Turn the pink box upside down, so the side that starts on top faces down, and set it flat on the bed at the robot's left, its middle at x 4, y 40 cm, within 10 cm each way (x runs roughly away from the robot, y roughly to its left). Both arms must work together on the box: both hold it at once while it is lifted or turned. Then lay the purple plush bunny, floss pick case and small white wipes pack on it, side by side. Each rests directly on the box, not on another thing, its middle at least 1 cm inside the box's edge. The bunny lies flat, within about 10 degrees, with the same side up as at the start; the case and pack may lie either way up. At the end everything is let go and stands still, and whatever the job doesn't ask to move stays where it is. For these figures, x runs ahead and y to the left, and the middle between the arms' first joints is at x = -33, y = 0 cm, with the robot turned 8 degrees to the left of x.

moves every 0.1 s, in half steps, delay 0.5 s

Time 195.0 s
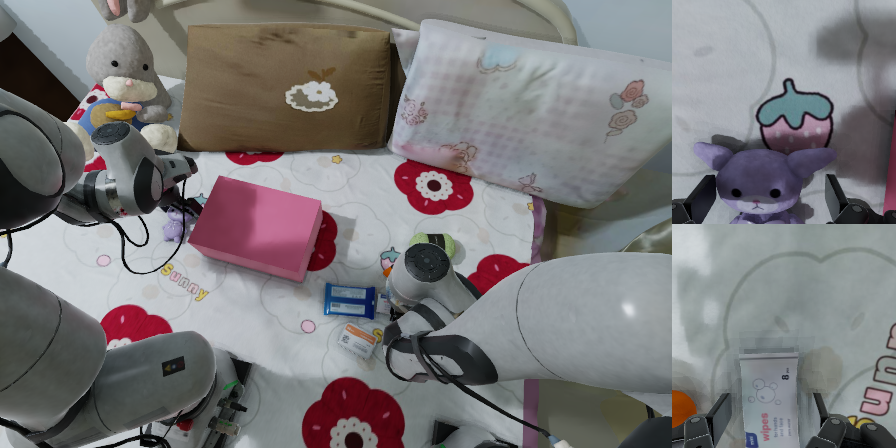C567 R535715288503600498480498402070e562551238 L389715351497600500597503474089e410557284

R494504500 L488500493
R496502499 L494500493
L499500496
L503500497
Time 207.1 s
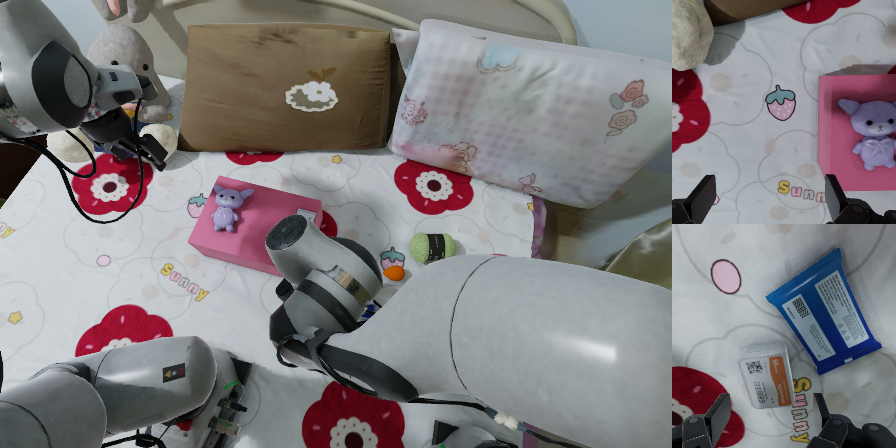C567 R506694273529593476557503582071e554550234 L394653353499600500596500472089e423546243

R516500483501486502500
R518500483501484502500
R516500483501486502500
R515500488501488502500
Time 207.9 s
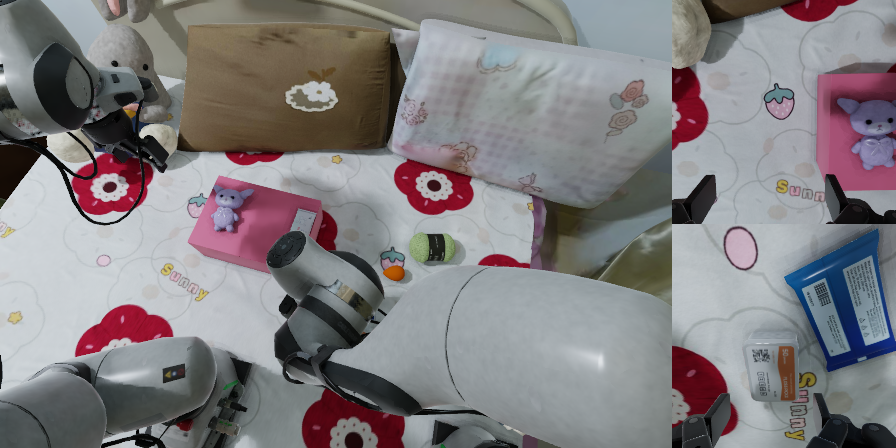C567 R508697269532592476549505587071e554550234 L394654352500600499596500472089e423546243

R509494496503494503500
R509494496502494501500
R507494494
R503496495
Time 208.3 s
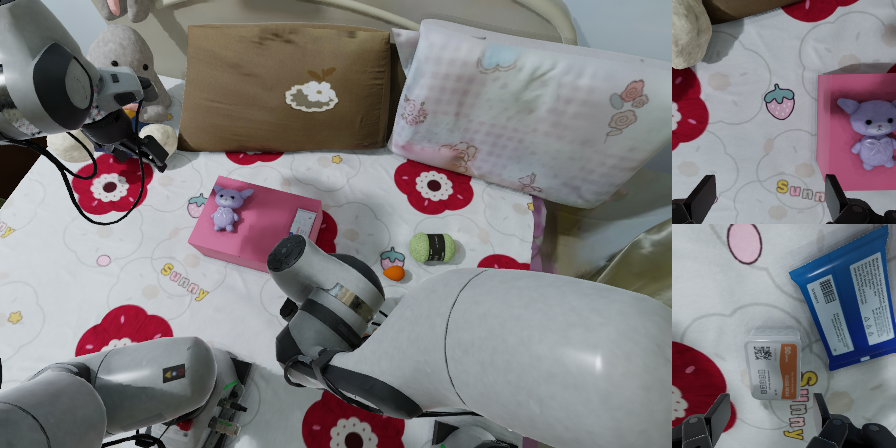C567 R509697268533591476547506588071e554550233 L394653352500600499596500472089e423546243

R499498496
R497502497
R495502497
R495502497
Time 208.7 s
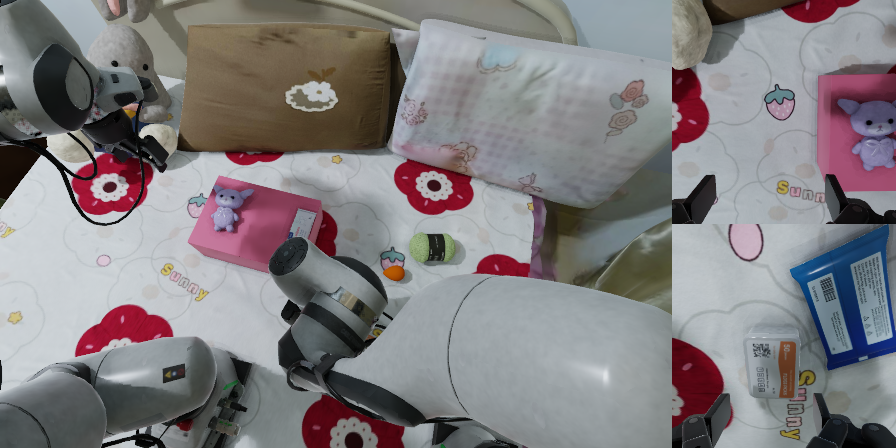C567 R510697268533592479544505590071e554549232 L394653352499600500596500472089e423546243

R495502497
R495502497
R495502497
R496502499
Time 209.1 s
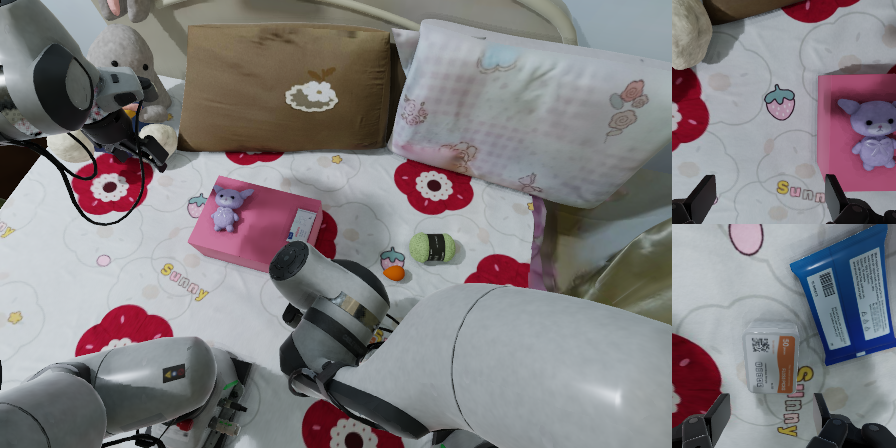C567 R511696268534592480543504590071e554549230 L394653352499600500596500472089e423546243

R496502499
R496502501
R496502501
R500510500
R503518497
R509536494
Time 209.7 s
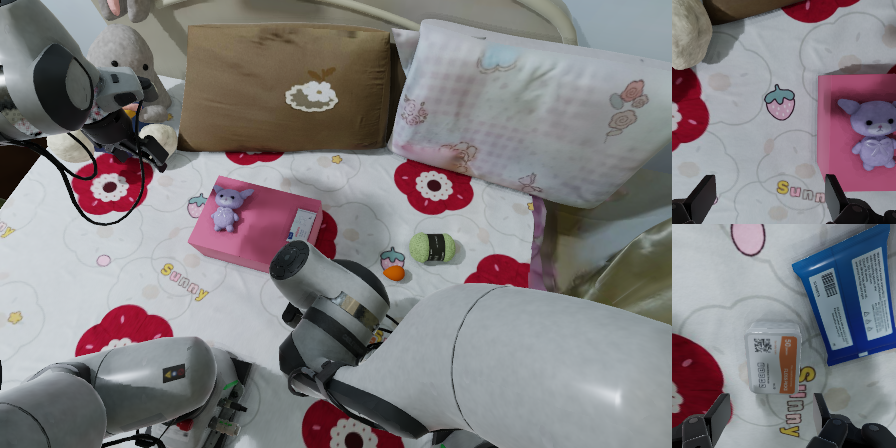C567 R511696267533592479544505590071e554549230 L394653352499600500596500472089e423546243

R518552489
R526564489
R529564492
R527558493
R520548497
R516540498505500497500
R514532498505500497500
R514528498505500497500
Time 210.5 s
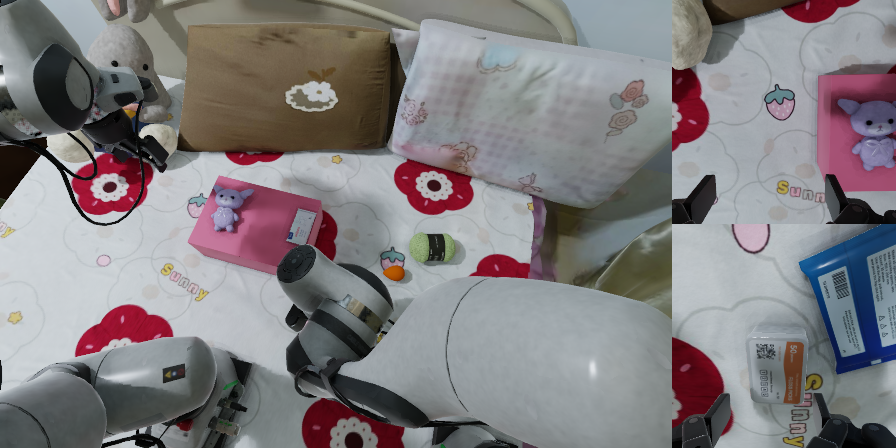C567 R512703265531592477544507589071e554550234 L394653352499600500596500472089e423546243

R516526500507500496500
R515524500507498496500
R515524500507498494500
R514524498505498495500
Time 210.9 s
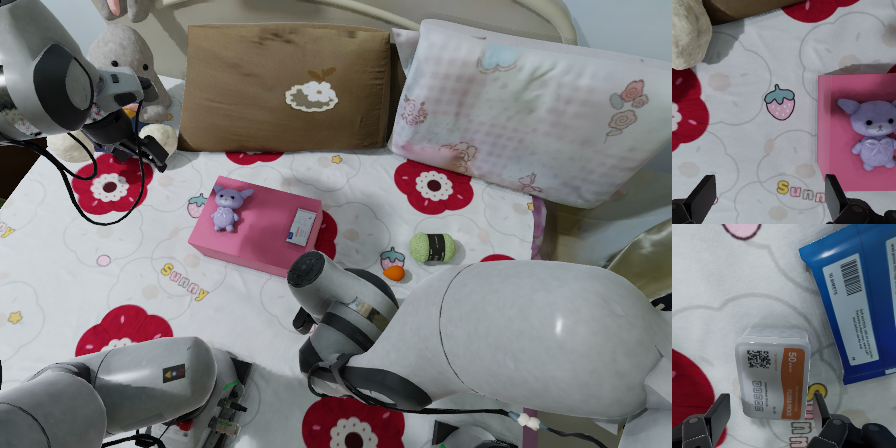C567 R514708264531592476545508589071e554552239 L394653352499600500596500472089e423546243

R510520499505498497500
R509518502505500497500
R509514504505500497500
R509510504505500497500
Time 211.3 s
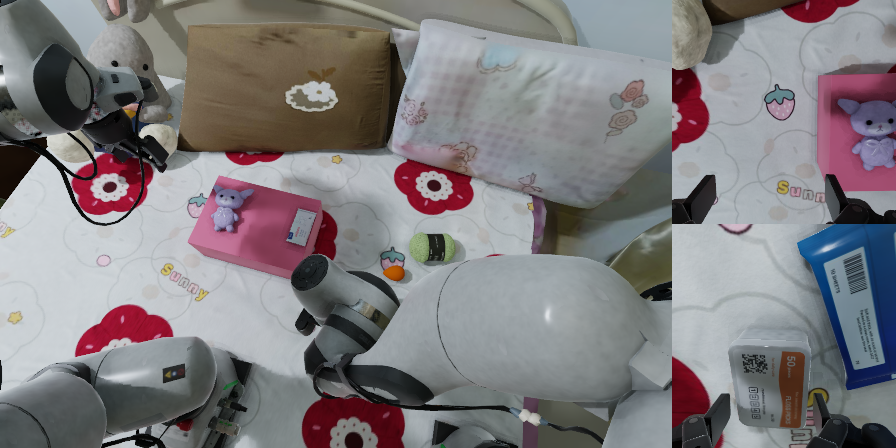C567 R515711264531592476545508589071e554553241 L394653352499600500596500472089e423546243

R509510504505498497500
R507510504505498497500
R506508500505498497500
R504506499
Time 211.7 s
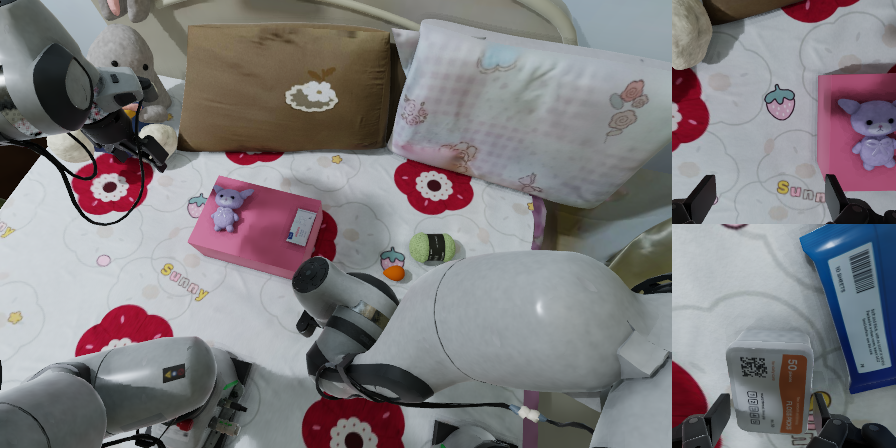C567 R515712263531592476545508589071e554554242 L394653352499600500596500472089e423546243

R502504499
hold
hold
hold
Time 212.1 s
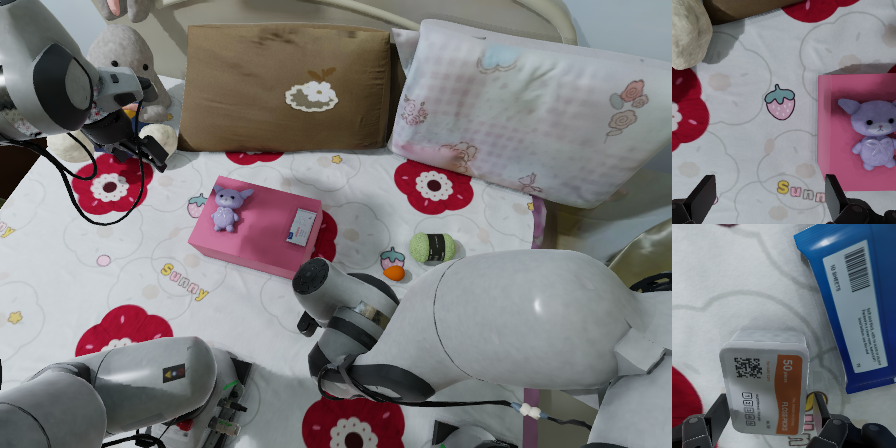C567 R516712264532592477545506589071e554554242 L394653352499600500596500472089e423546243

hold
hold
R500498500500500500460
R500498500500500500460
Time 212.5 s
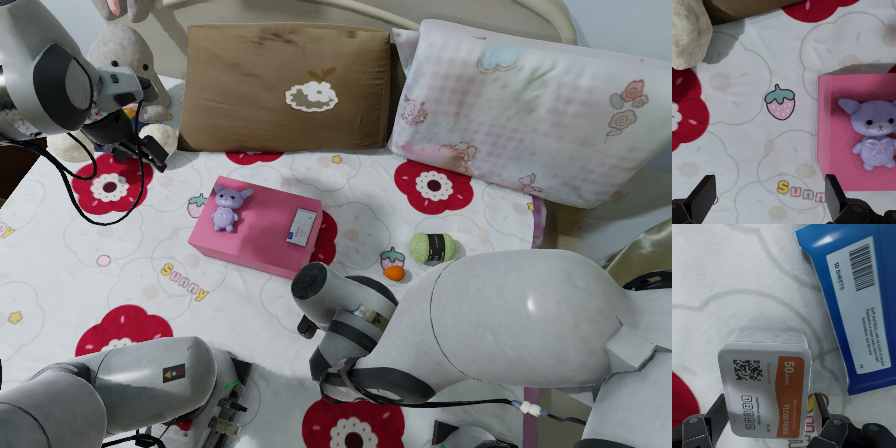C567 R516713263533592479544505590071e553554243 L394653352499600500596500472089e423546243

R500498500500500500460
R500498500500500500460
R500498500500500500460
R500498500500500500460
hold
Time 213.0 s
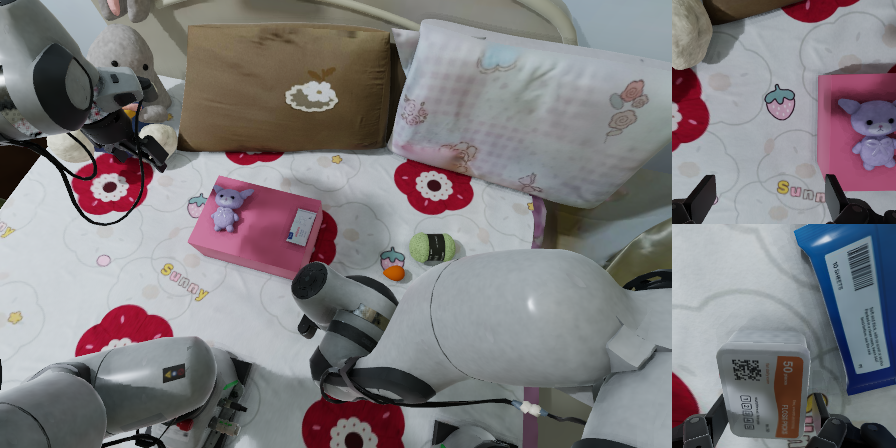C567 R516713264533592479544505590065e553554243 L394653352499600500596500472089e423546243

hold
hold
hold
R500492500
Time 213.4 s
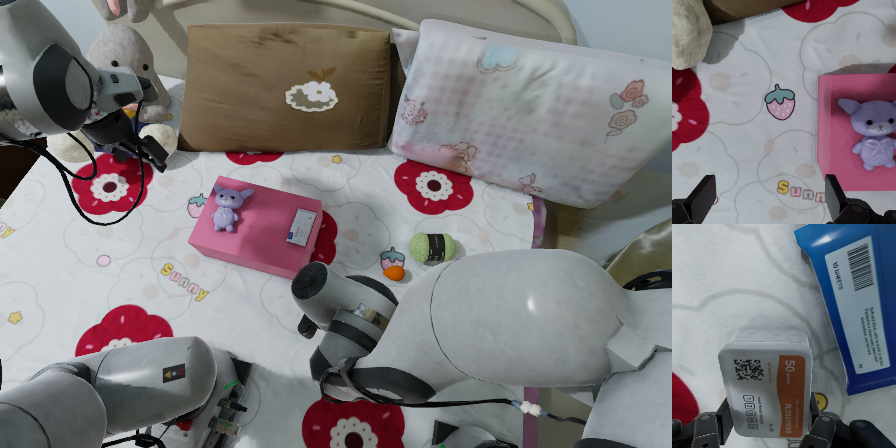C567 R516713264533592479544505590059e553554242 L394653352499600500596500472089e423546243

R500484500
R495464505500502500490
R490444511
R479420522500512500490
R470404535499518498490
R456400551499530498490
R444402560498538499490
R434412565496546501490
R429418566494552500490
R426424565494556500490
R422430566492558500490
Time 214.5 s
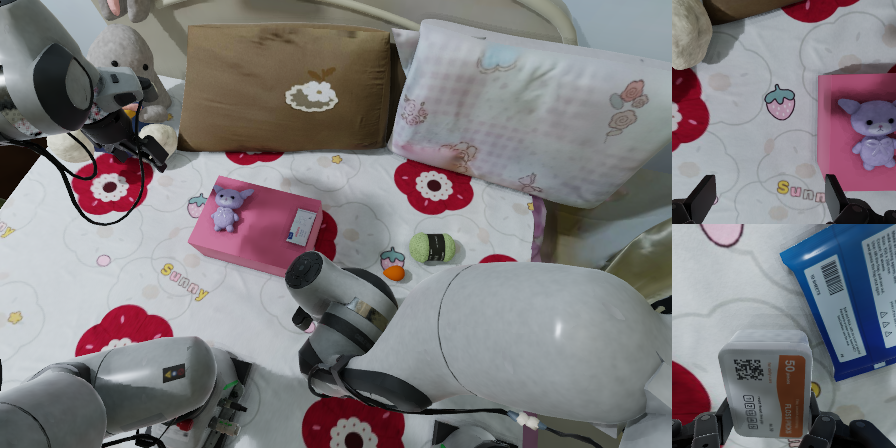C567 R513705267532592478550503586059e554552238 L394653352499600500596500472089e423546243

R418436565492558502490
R416440566490558503490
R417448563488556503490
R419454561488554503490
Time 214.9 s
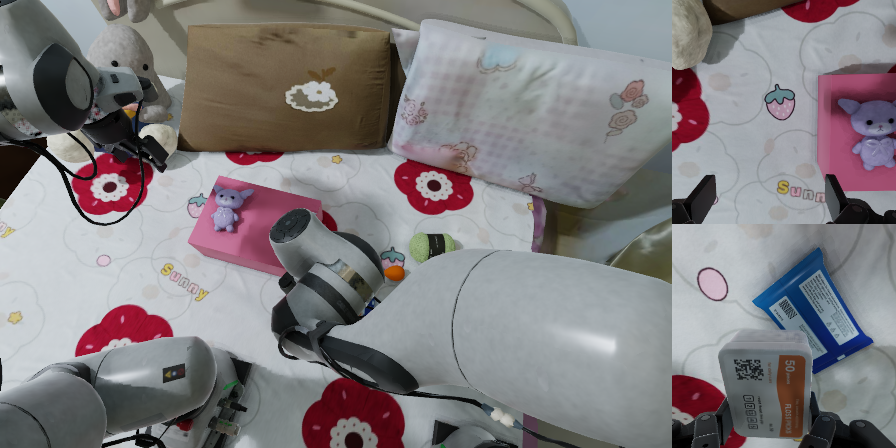C567 R505692277527593475567500574059e554551235 L394653352499600500596500472089e423546243

R430466547488542503490
R428476548488540503490
R424480551488542501490
R433484543490538501490
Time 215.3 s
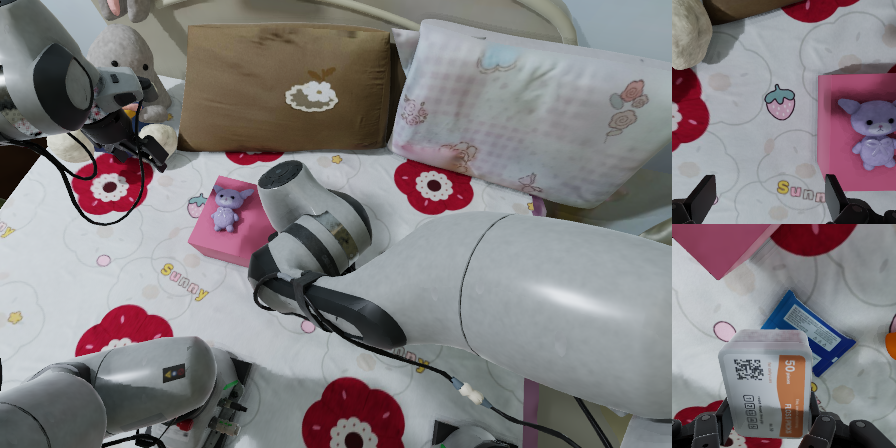C567 R495682288520594471585499553059e554552239 L394653352499600500596500472089e423546243

R428486550490538503490
R424490555490540503490
R432492549488536503490
R427494554488538503490
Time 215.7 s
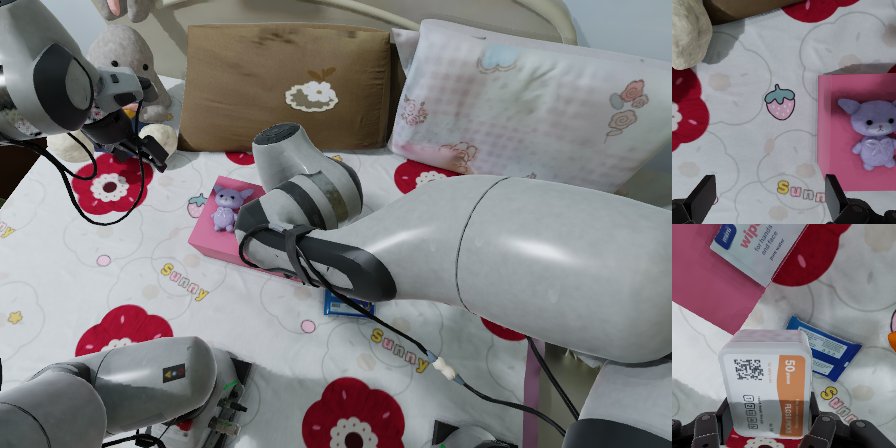C567 R486677297512594467595500533059e553556245 L394653352499600500596500472089e423546243

R424496557488542503490
R431496551490536503490
R427496554490536503490
R424496557490536503490
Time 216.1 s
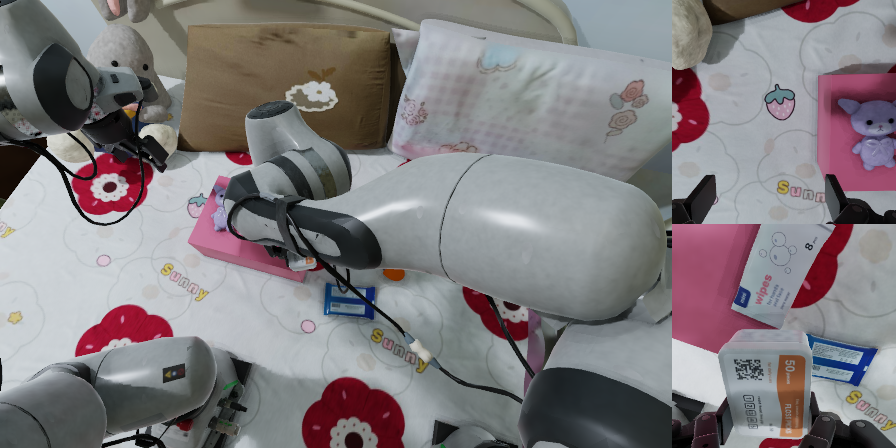C567 R478675305505594466599499514059e551560251 L394653352499600500596500472089e423546243

R431496553490534503490
R430504556490530503490
R434512555488526503490
R440514547488520503490
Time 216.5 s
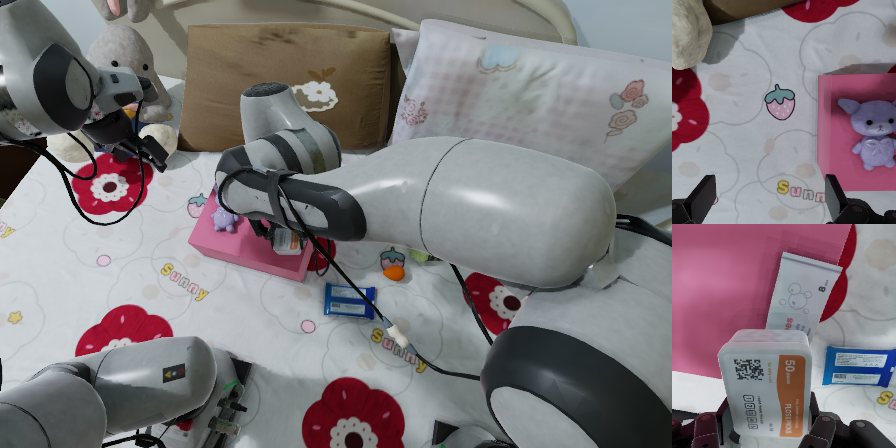C567 R469675314499594466600500496059e548566257 L394653352499600500596500472089e423546243

R448524539488514503490
R458528530490510503490
R467528523490506503490
R474522517492504502490
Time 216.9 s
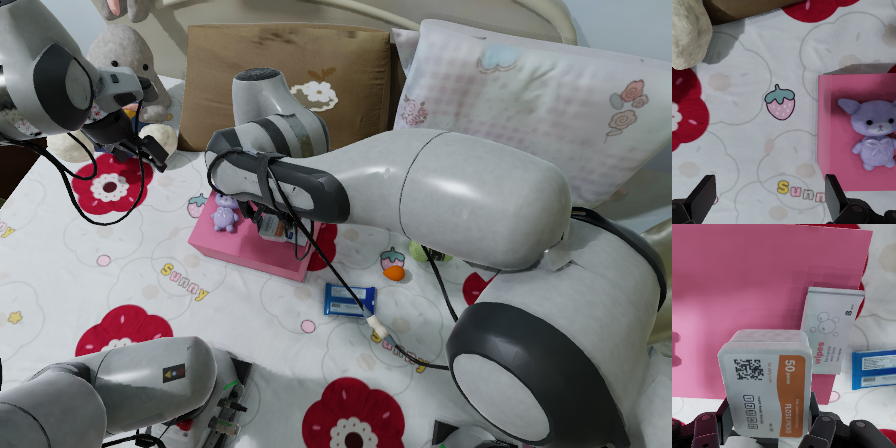C567 R460675323493594468598500478059e544573263 L394653352499600500596500472089e423546243

R482518511492502502490
R489516507494502502490
R493516504494502500490
R495518503494502500490
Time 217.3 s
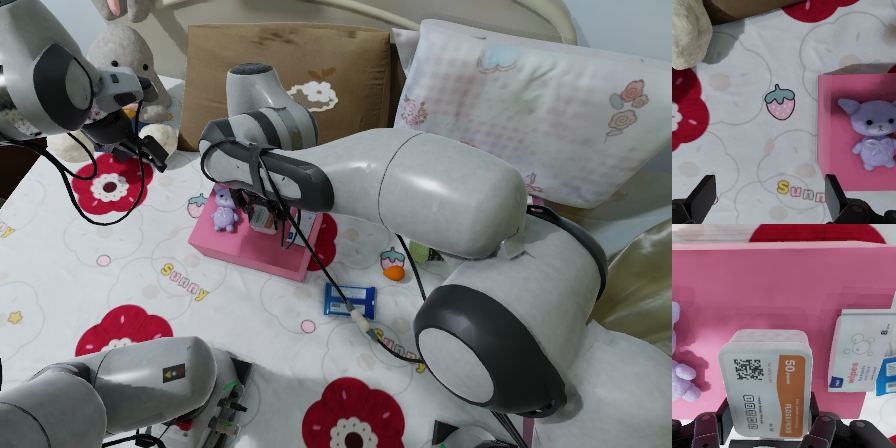C567 R454678328491594467596500473059e540580266 L394653352499600500596500472089e423546243

R495516503494502502490
R495516503
R495516503
R495512503
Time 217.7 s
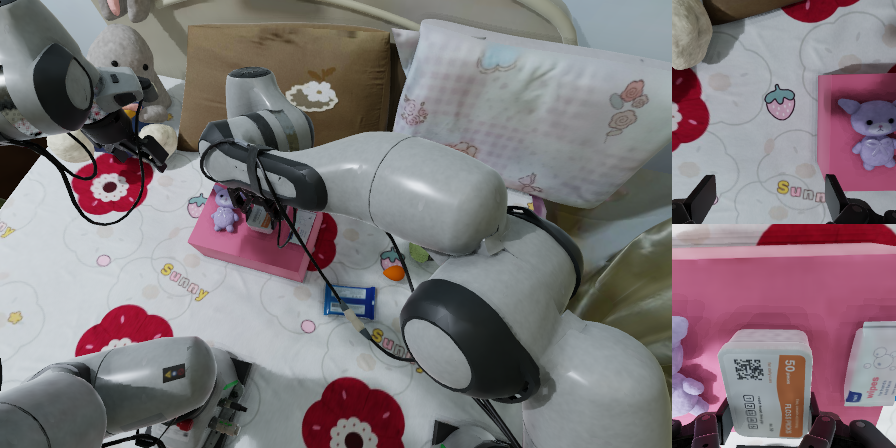C567 R452682329490594466596500473059e538584268 L394653352499600500596500472089e423546243

R493508504
R493506506
R491504506
R491504506
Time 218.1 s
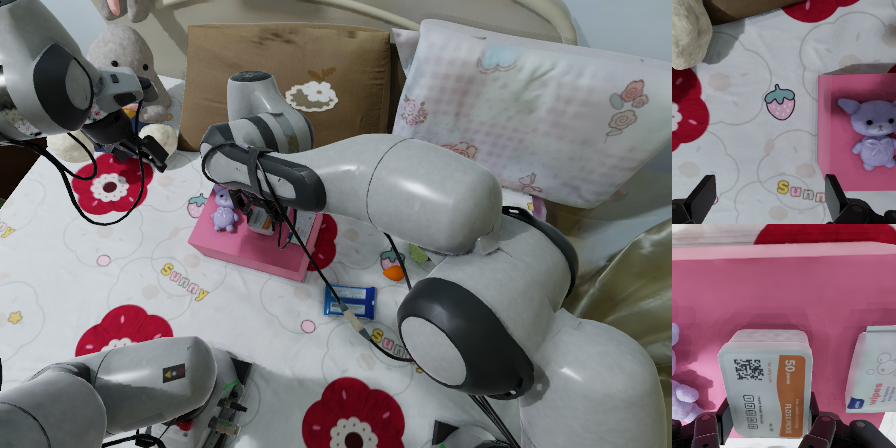C567 R452684329490593465596500472059e538585269 L394653352499600500596500472089e423546243

R491504506
R493504504
R494502502
R495502497
R499502496
R501502496
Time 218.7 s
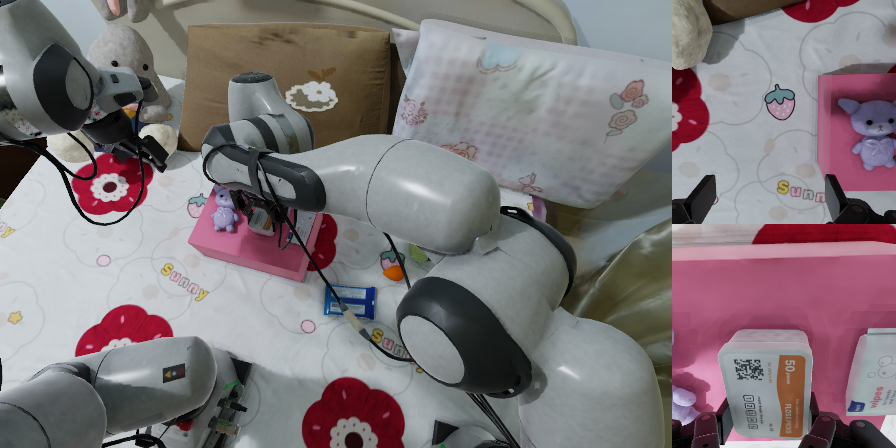C567 R452685329490593465596500472059e538585269 L394653352499600500596500472089e423546243

R500502494
R500502494
R501502496
R501502496
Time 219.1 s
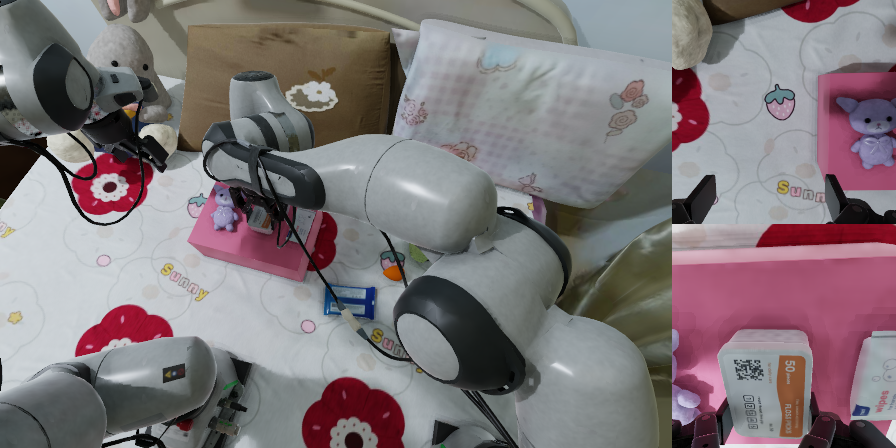C567 R452685330489593465596500471059e537587269 L394653352499600500596500472089e423546243

R499502496
hold
hold
hold
hold
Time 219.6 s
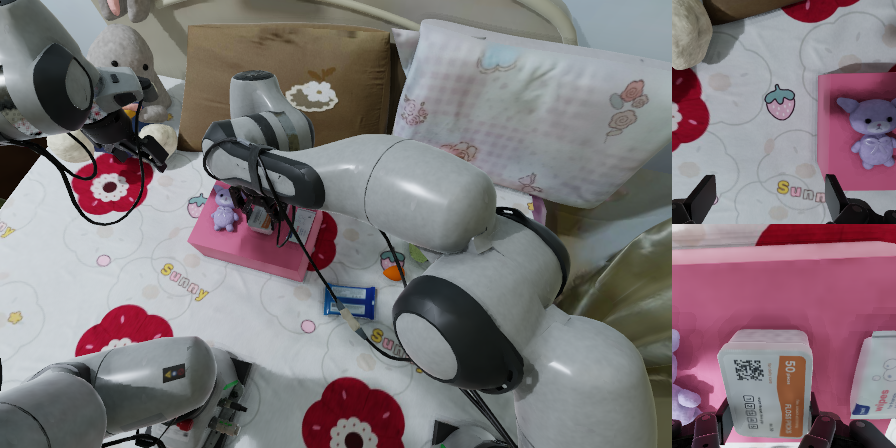C567 R452685330489593464596500471059e537587270 L394653352499600500596500472089e423546243

hold
hold
R502498501500500500518
R502498501500500500518
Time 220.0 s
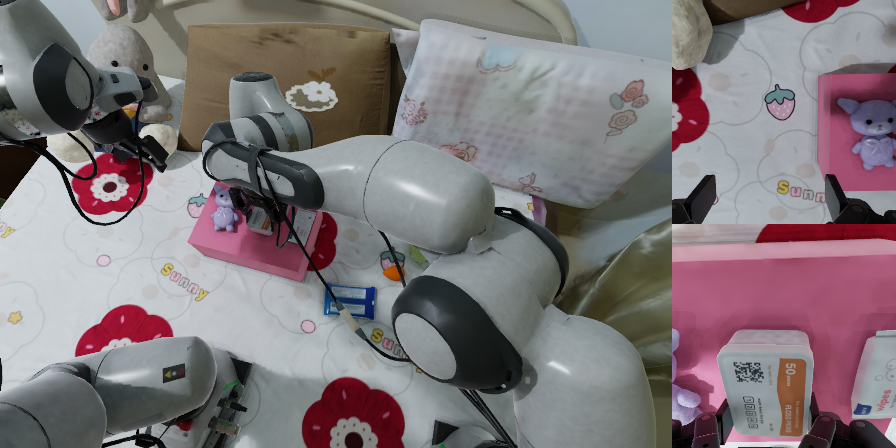C567 R451685330489592464596500472059e537587270 L394653352499600500596500472089e423546243

R502498501500500500518
R502498501500500500513
R503488503
R501480504
R504458501
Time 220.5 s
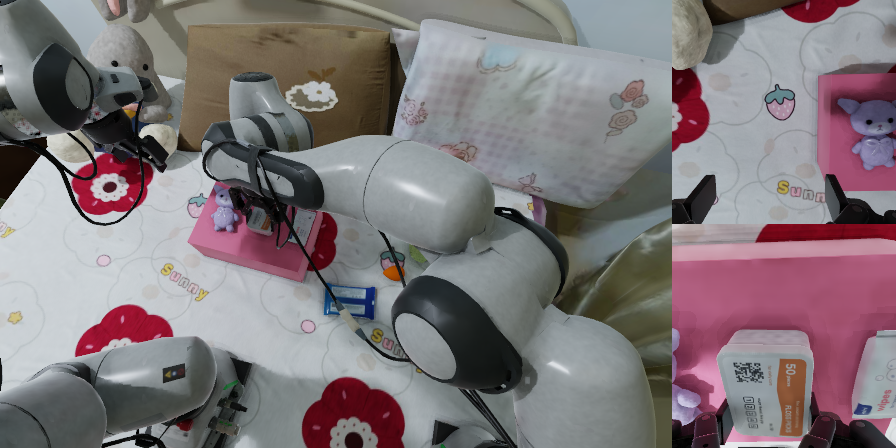C567 R451685329489592463596500472065e537587270 L394653352499600500596500472089e423546243

R506438498
R517410485501500498512
R526390474501500498512
R544378455501500498511
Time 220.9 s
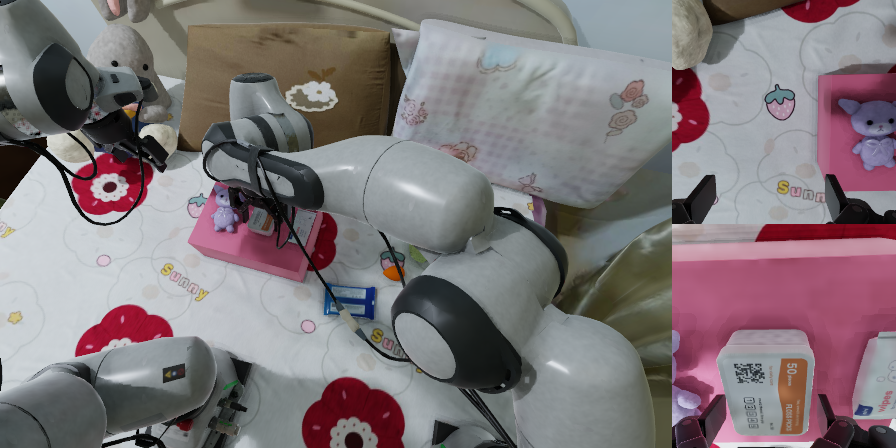C567 R451685330489592463596500472077e537587270 L394653352499600500596500472089e423546243

R561376441
R573390431
R578406428
R569432434
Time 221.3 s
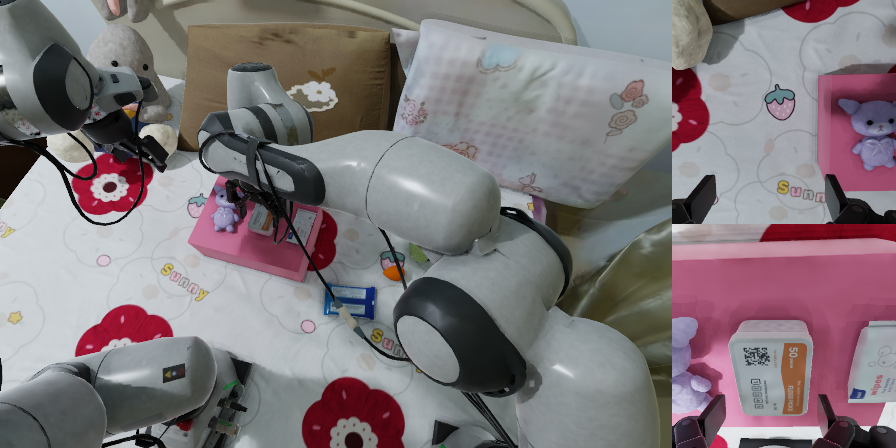C567 R451679330489592463596501472083e537585268 L394653352499600500596500472089e423546243

R557454443
R543478458
R529492470
R522500480
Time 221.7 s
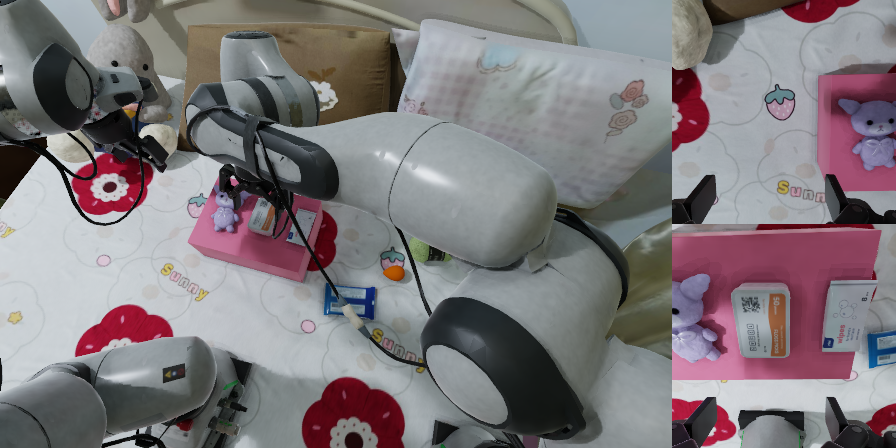C567 R456659324488592464596501472089e542573261 L394653352499600500596500472089e423546243

R517500485
R515498488
R513496488
R512496491
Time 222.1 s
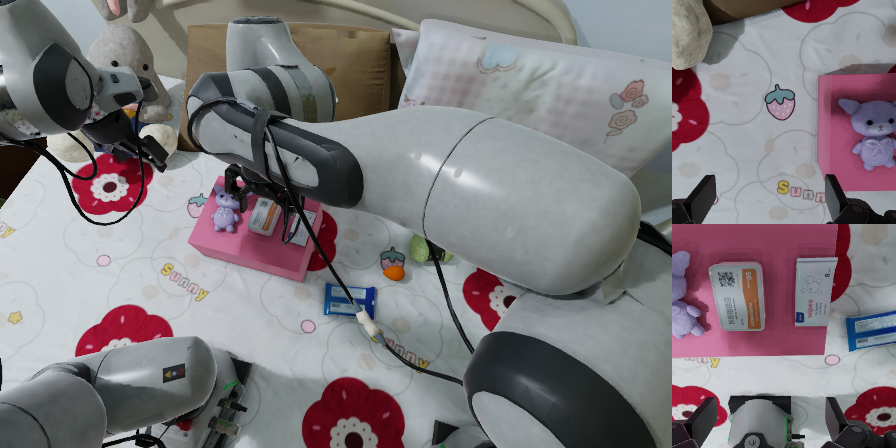C567 R461654319489593464596500472089e546565256 L394653352499600500596500472089e423546243

R509496494
R503496497
hold
hold
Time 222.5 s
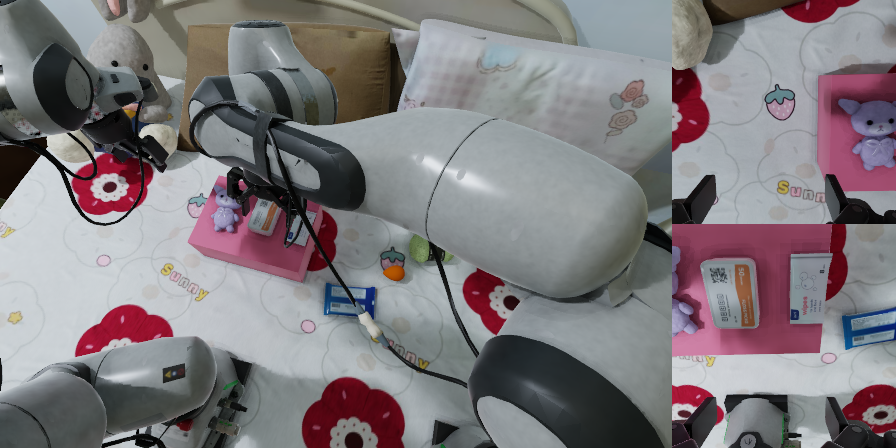C567 R462654318490592463596500472089e547564255 L394653352499600500596500472089e423546243

R497502503
R497504505
R499502504
R499502504
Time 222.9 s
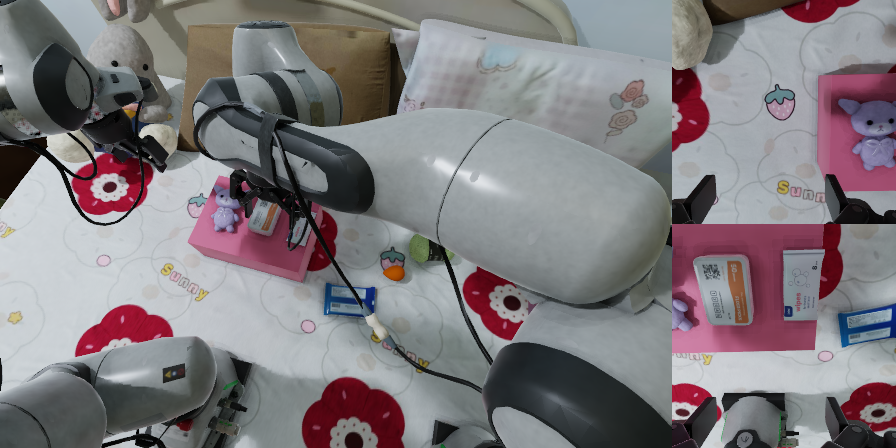C567 R464653317490592463596500472089e548563254 L394653352499600500596500472089e423546243

R499502504
R499502504
R499502504
R499502504
R499502504
R499502504
R499502502
R497502503
R497502503
R497500503
R497500503
R497498503
hold
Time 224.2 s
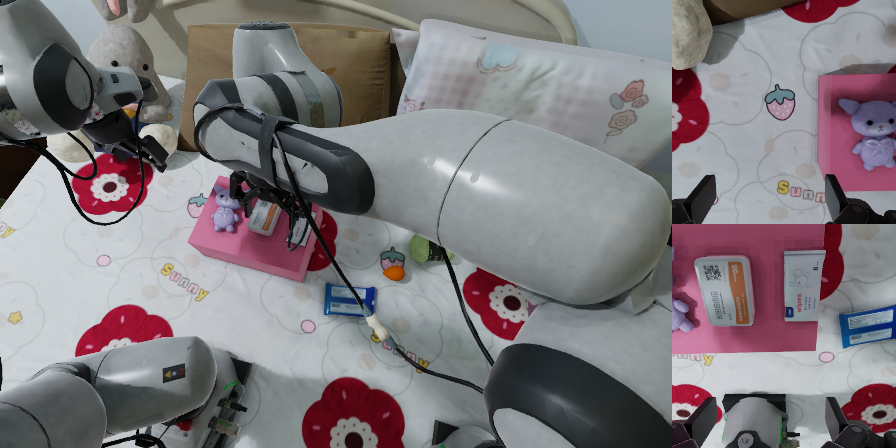C567 R464654317489593464596500472089e548563254 L394653352499600500596500472089e423546243

done
